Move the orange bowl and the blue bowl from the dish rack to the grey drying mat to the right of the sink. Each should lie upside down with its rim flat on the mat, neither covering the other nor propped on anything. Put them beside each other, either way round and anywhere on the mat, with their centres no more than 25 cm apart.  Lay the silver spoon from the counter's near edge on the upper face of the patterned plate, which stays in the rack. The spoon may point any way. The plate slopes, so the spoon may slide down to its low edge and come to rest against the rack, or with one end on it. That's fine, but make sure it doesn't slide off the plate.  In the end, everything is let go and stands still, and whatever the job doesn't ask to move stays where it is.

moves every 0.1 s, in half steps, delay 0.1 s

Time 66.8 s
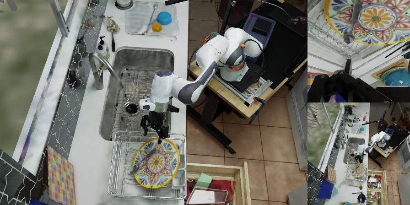C559 R502810386485581444577473442089e596778507

hold
hold
hold
hold
hold
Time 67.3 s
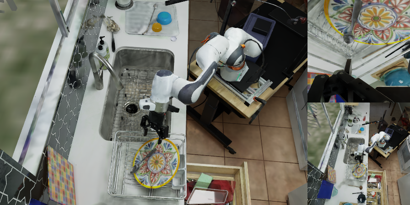C559 R502810386485581444577473442089e596778507

hold
hold
hold
hold
hold
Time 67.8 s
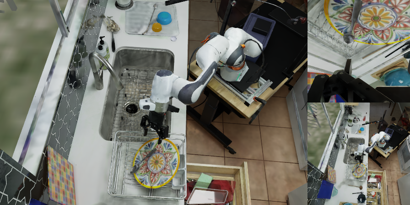C559 R502810386485581444577473442089e596778507

done
